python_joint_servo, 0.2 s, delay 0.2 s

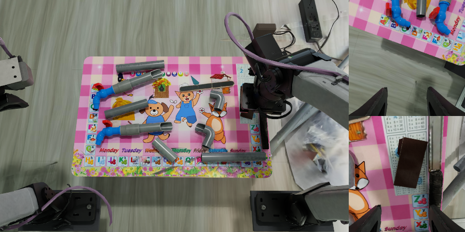R joints 22 94 59 -53 3 28, 261 -211 77, 4 -4 -100, -9 -100 3, 48. L joints 22 84 76 -83 20 92, 244 350 202, 11 -32 -94, -94 -35 1, 40. Camera 55 7 715, 27 0 -96, 0 -100 0
right.servo_j([0.389, 1.642, 1.025, -0.931, 0.047, 0.481])
right.gripper.move(0.048)
left.servo_j([0.390, 1.470, 1.323, -1.443, 0.347, 1.614])
left.gripper.move(0.040)

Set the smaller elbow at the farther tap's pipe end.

right.servo_j([0.589, 1.707, 1.126, -0.864, 0.145, 0.901])
